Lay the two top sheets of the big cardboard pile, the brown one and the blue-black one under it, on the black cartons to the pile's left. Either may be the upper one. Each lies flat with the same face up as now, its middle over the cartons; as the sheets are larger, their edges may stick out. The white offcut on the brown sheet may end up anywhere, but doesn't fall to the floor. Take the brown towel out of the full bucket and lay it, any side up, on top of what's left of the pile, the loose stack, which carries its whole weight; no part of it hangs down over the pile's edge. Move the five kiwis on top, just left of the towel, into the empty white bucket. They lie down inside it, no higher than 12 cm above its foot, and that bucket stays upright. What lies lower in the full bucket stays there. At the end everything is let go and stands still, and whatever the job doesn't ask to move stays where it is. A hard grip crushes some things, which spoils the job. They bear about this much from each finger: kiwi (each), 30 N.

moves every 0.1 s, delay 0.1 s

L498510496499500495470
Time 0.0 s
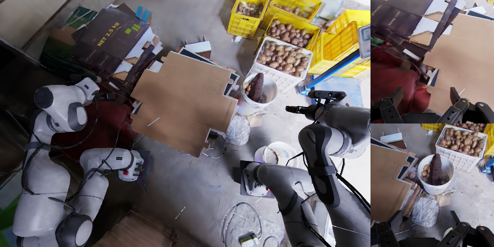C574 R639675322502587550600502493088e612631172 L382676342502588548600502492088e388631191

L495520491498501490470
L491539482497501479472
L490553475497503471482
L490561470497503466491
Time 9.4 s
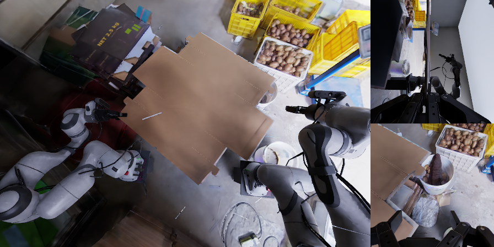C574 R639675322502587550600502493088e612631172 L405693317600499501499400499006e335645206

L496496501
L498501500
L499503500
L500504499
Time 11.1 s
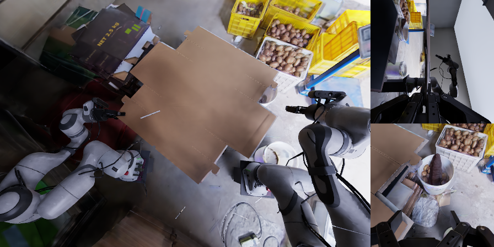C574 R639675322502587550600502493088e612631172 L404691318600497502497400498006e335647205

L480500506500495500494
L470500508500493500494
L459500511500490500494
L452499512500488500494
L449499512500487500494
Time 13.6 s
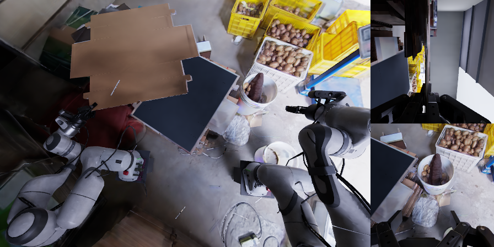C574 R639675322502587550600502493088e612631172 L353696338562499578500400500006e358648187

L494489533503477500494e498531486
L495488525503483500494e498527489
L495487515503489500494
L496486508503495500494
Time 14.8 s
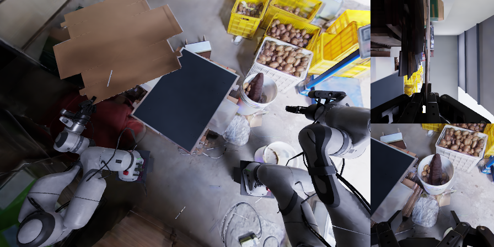C574 R639675322502587550600502493088e612631172 L351693347543496590499400496006e358656183

L500502500
L500503500
L499503500
L499503500
L499502500
L499502500
L499502499
L499502499
L495503502
L491504506
L483505512
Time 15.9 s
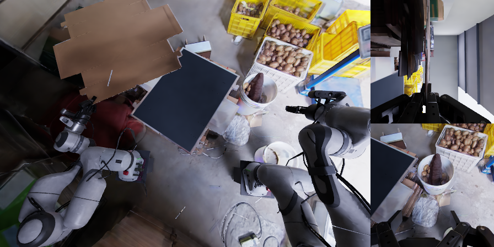C574 R639675322502587550600502493088e612631172 L351693348544497590500400496006e357656183

L476506517
L472513520e462499523
L470520521499500499494e459500526
L476528516
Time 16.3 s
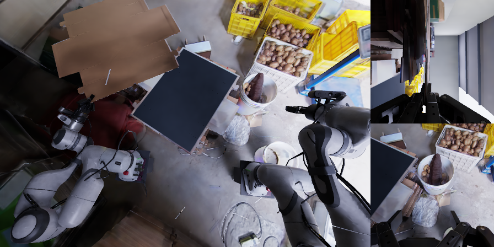C574 R639675322502587550600502493088e612631172 L346695352544497590500400497006e350656187

L483533511
L490528505
L494523501
L495514499500500500534
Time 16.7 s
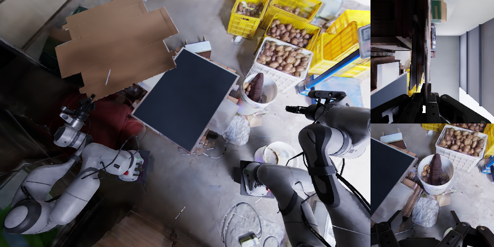C574 R639675322502587550600502493088e612631172 L341704356544498590499400498006e341658192

L496509498500500500534
L497506498500500500533
L497505498499500500524
L498506498499500500515
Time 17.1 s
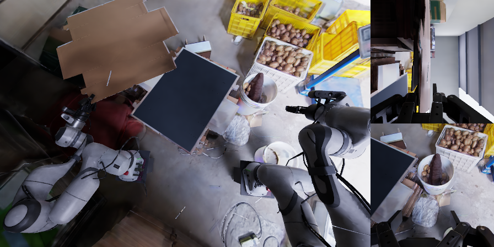C574 R639675322502587550600502493088e612631172 L341704356543497590500400497029e340659193

L498507497499500500506
L498507497
L499506497
L500504498
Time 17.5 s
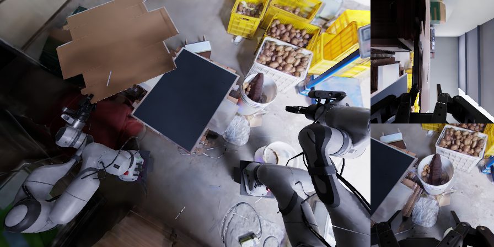C574 R639675322502587550600502493088e612631172 L340705356543496590499400497040e340659193

L501503499
L501502499
L501502499
hold
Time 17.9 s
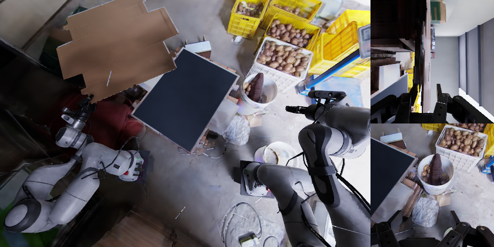C574 R639675322502587550600502493088e612631172 L340706355543497590500400497040e340659192

hold
hold
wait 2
R502509511 L498500494
R504517522499499500500 L495500489
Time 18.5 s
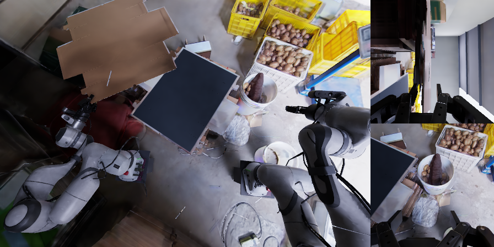C574 R639675322502587550600502493088e612630172 L340706355543497590500400497040e341659192

R507534544498499500500 L489501478
R510547562496498500500 L484501469
R511558575495497500500 L482502462
R513564582493496500500 L481502460
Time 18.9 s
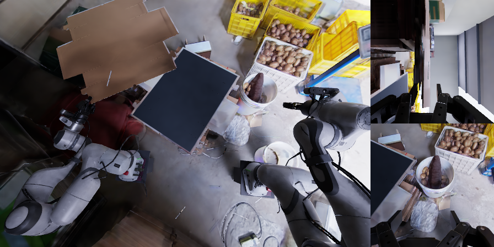C574 R641685334502587550600501493088e616619186 L337705349544496590500400495040e346657190

R514563586493496500500 L483503460
R516561589493496500500 L483503461
R517560591494496500500 L489503473
R518560592494496499500 L494503485
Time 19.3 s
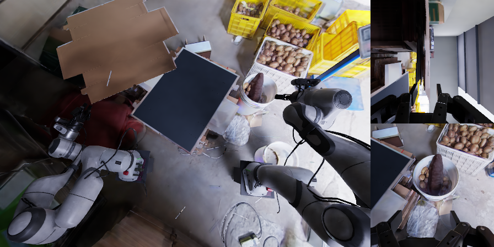C574 R643701352501589546600501496088e621606212 L332705339543496590500400495040e354653186

R518560592495497499500 L499502495
R518560593495497498500 L502502500
R518560593496497498500
R518560593496496497500 Le499492505
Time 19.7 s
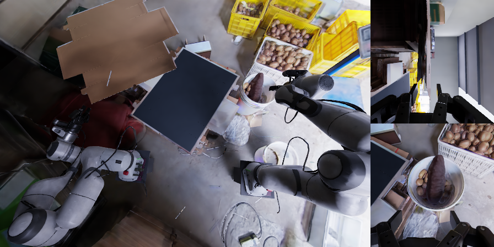C574 R646720377499591540600502498088e623605251 L331706336543497590500400496040e357650186

R519560593497496497500 Le499491505
R517561594497496498500
R515563591497496499500
R515564587497497500500 L498498501
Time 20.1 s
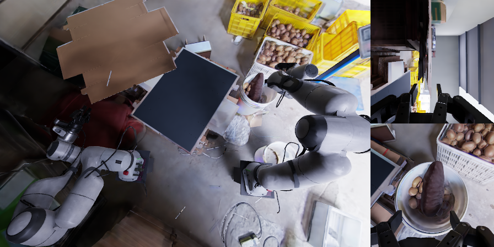C574 R650737399500593537600499501088e621617279 L332707336544498590500400498040e357649187

R513566579497497501500 L497496501
R511567574498497502500 L497496501
R508569565499498502500 L498497501
R506570558
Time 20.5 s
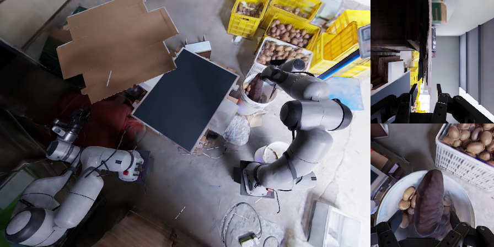C574 R653757417501594534600498503088e622635298 L331706336544498590499400498040e357649187

R504550542
R502530530
R501510521
R500497515
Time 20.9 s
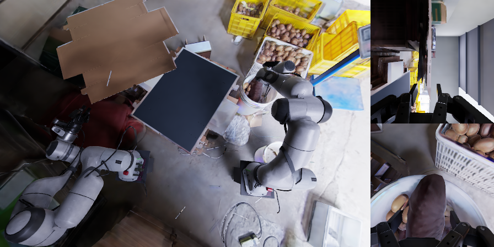C574 R654771425501594533600497504088e624648307 L331706336543498590499400498040e357648187

R499493511500500503500
R498495508500500503500
R499498505
R500501503
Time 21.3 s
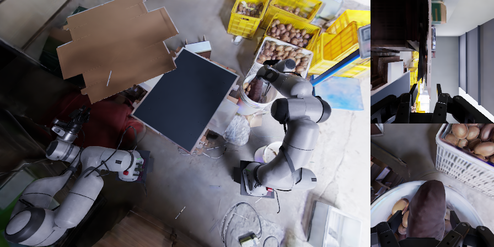C574 R654769428500594534600499504088e624650308 L331706336543498590499400498040e357648187

R500503500
R500504500
R499502499
hold
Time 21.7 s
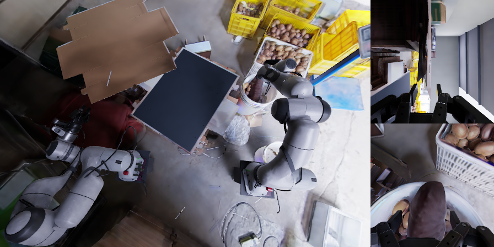C574 R654770428499594534600500503088e625651308 L331706336543498590500400497040e357648187

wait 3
R500505502
R500511504
R500523508
R500533512
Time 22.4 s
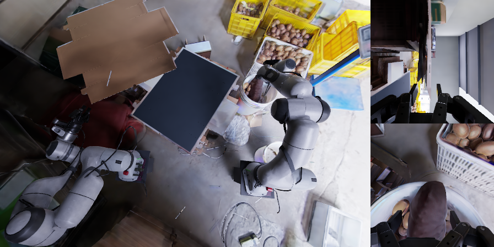C574 R654770428499594534600500504088e625652309 L331706336543498590500400497040e357648187

R501538515
R502540517
R503533517
R503527517
